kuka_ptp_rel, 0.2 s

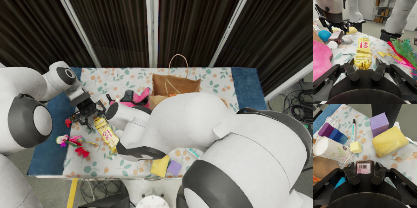R joints 12 28 26 -129 -36 122 158, 358 -33 30, -12 -49 -86, -72 65 -27, 74. L joints 14 46 -1 -98 -19 89 119, 436 263 41, -68 -51 -53, -61 79 3, 72. Camera 181 -35 883, 39 1 -92, 0 -100 -1

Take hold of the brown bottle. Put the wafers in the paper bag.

R: PTP_REL {A1 0.59, A2 0.16, A3 -0.84, A4 -0.04, A5 0.11, A6 0.46, A7 -0.21}
L: PTP_REL {A1 -0.03, A2 0.09, A3 -0.11, A4 -0.56, A5 -0.05, A6 0.66, A7 0.10}
L: GRIP(72.3)
